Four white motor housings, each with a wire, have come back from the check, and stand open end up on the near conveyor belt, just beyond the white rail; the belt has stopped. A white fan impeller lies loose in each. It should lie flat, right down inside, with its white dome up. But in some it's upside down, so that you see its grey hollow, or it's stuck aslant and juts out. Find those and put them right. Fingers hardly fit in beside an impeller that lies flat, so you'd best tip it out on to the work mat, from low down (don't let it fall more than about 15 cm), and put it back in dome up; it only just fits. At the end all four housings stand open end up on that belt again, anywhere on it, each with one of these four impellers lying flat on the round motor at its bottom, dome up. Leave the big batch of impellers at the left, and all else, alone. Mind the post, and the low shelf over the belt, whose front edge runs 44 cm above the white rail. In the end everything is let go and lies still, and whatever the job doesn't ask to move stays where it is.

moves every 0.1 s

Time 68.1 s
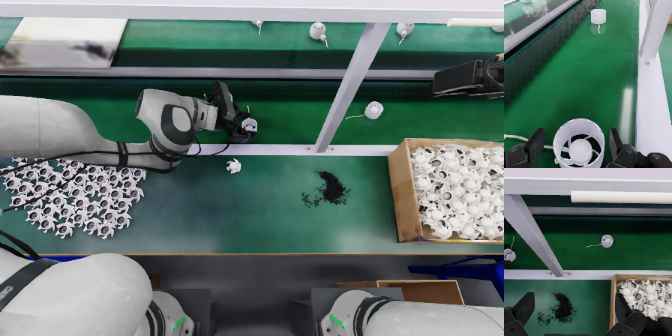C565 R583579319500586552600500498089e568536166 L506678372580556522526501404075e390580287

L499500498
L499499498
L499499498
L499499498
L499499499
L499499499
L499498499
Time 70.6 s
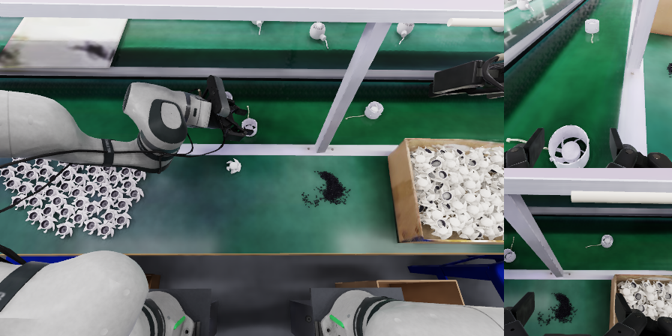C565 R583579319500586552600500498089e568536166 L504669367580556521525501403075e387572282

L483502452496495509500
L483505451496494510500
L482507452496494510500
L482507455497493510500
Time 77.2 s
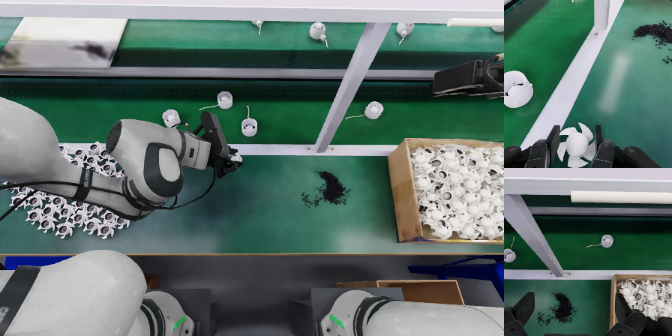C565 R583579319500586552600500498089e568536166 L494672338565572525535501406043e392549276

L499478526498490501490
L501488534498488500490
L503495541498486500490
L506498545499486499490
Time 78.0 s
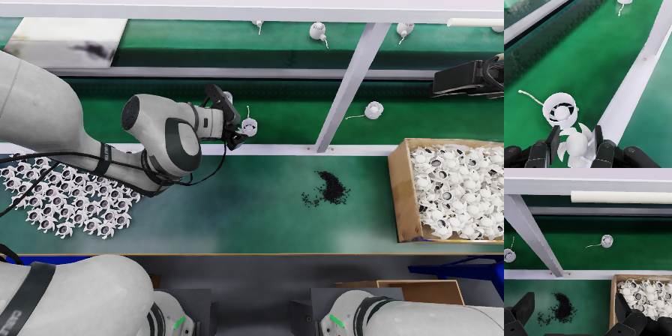C565 R583579319500586552600500498089e568536166 L497667358557573537553501415043e404545283

L498503519499492499490
L497503517500493499490
L498503515500494499490
L499503514500494499490
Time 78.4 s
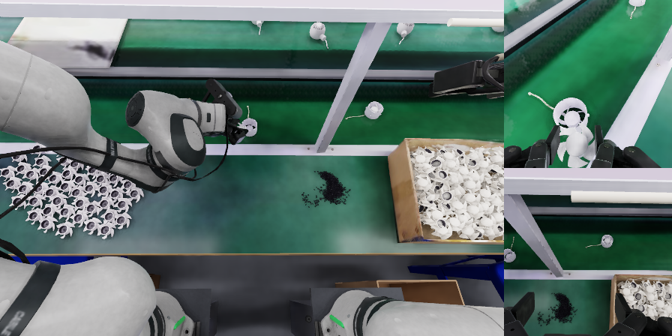C565 R583579319500586552600500498089e568536166 L497667362555573540557501418043e406545285

L499503511499495499490
L499504511499495499490
L499504511499495499490
L498503509499495499490
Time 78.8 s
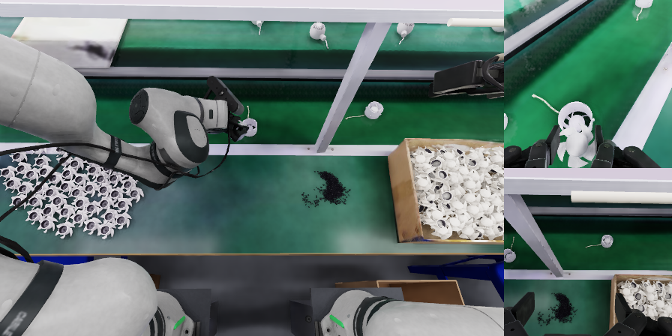C565 R583579319500586552600500498089e568536166 L497667364554573541559501419043e408545286

L498503507500496499490
L497503504500497499490
L497503503499497499490
L497504502499497499490
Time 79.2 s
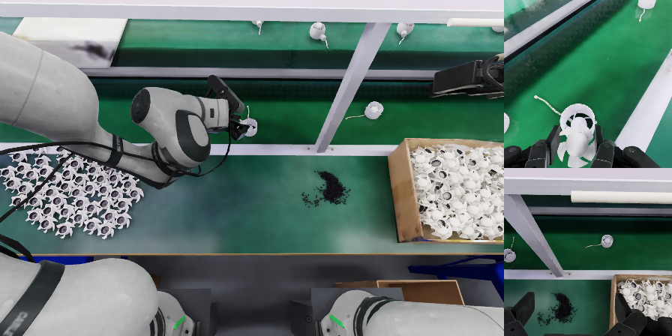C565 R583579319500586552600500498089e568536166 L497667365554573541560501420043e408545287

L497503502499497499490
L498503502
L499502502
hold
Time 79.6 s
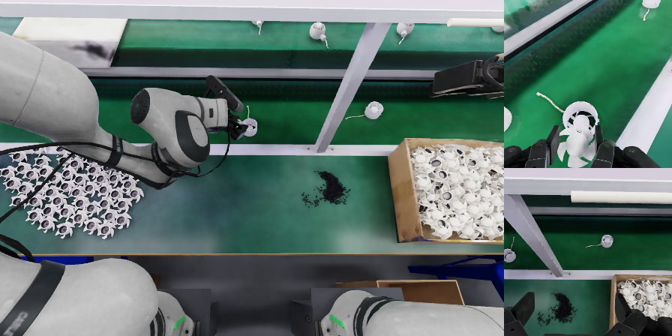C565 R583579319500586552600500498089e568536166 L496667366553574542562500421043e408545287

hold
hold
hold
hold
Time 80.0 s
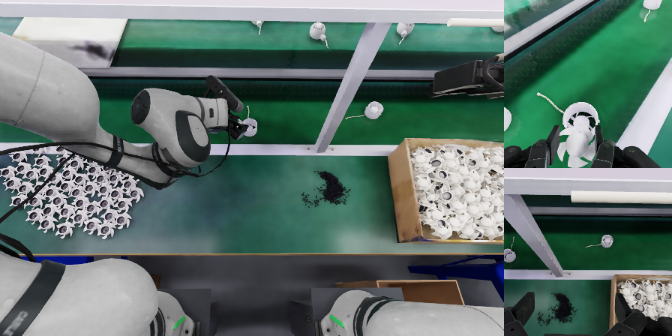C565 R583579319500586552600500498089e568536166 L497667366553573542562500422043e408546287

hold
hold
L505500504
L511501508
L516501511
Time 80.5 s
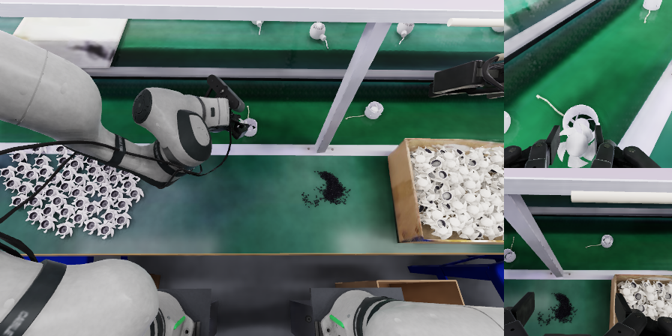C565 R583579319500586552600500498089e568536166 L498667367554573542562500421043e409546288

L519502513
L518502514
L516502513
L510502510
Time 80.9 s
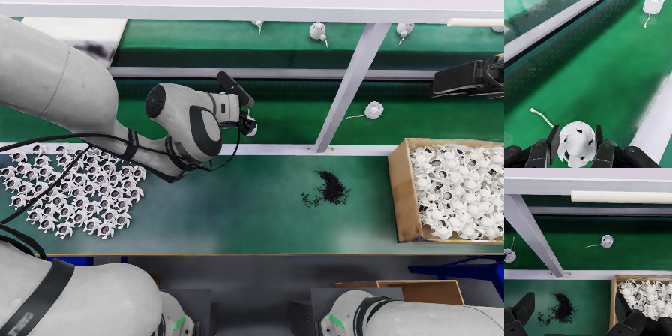C565 R583579319500586552600500498089e568536166 L504668370554573542561500421043e414547292

L504502507
L500502504
L498502502
L499502501
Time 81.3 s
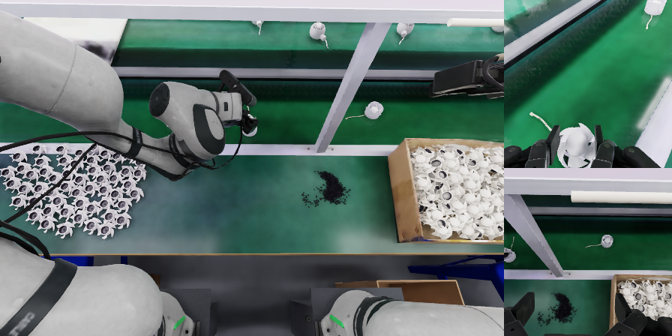C565 R583579319500586552600500498089e568536166 L505668372554573542562500421043e415548293

L500502501
L500502501
L500502501
L500502501
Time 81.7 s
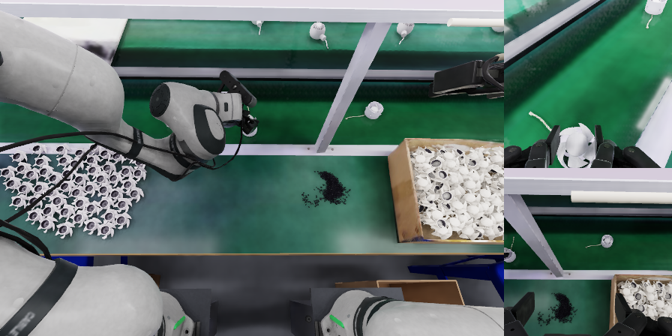C565 R583579319500586552600500498089e568536166 L505669372554573542562500421043e415548293

L500502501
L500501501
L500501501
L499501501
L499502501
L499502501
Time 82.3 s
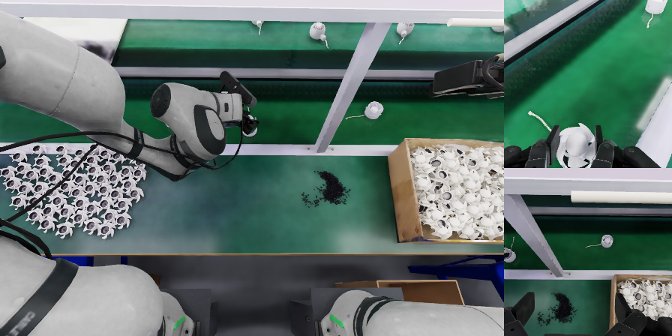C565 R583579319500586552600500498089e568536166 L505670372554573542562500421043e415549293

L500502501
hold
L500501501
L500501500
L500502500
hold
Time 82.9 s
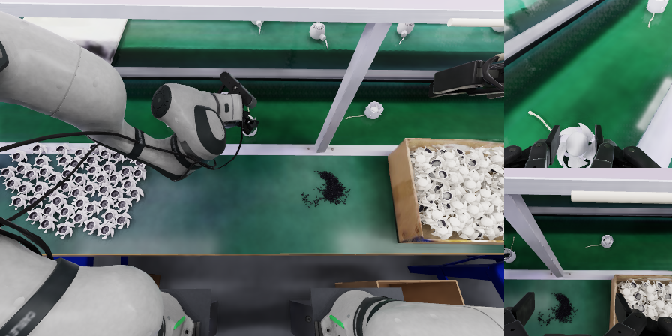C565 R583579319500586552600500498089e568536166 L505670372554573542562500422043e415549294

L500502500
hold
L500502501
hold
L500502500
hold
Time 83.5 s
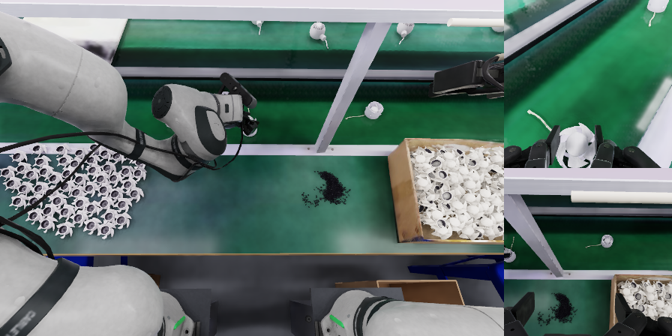C565 R583579319500586552600500498089e568536166 L505671372554573542562499422043e416550294

L500502500
hold
L500502500
L500502500
L500503500
L500504500
L500504501
